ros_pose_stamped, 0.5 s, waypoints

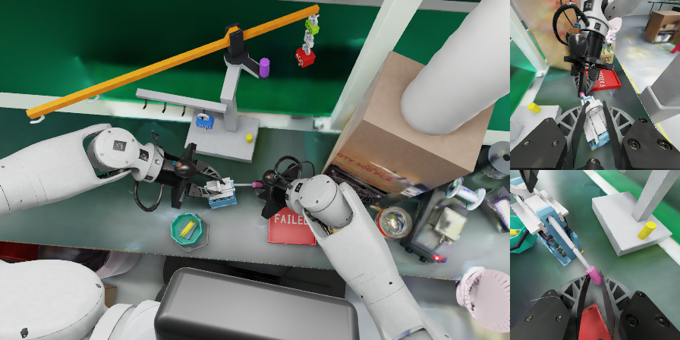R 313 39 43, 21 59 -78, 94 -34 0, 19. L 271 122 132, 2 -79 -61, -100 -1 -2, 27. Camera 107 6 907, 27 5 -96, 20 -98 0
right_pose: {position: {x: 0.3131, y: 0.0394, z: 0.0432}, orientation: {x: -0.772, y: -0.541, z: -0.271, w: 0.194}}
right_gripper: {position: 0.0190}
left_pose: {position: {x: 0.2707, y: 0.1217, z: 0.1321}, orientation: {x: 0.634, y: -0.635, z: 0.320, w: 0.303}}
left_gripper: {position: 0.0268}

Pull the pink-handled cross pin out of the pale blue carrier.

right_pose: {position: {x: 0.3244, y: 0.0537, z: 0.0139}, orientation: {x: -0.779, y: -0.525, z: -0.285, w: 0.190}}
right_gripper: {position: 0.0268}
left_pose: {position: {x: 0.2634, y: 0.1159, z: 0.1330}, orientation: {x: 0.628, y: -0.636, z: 0.320, w: 0.315}}
left_gripper: {position: 0.0000}
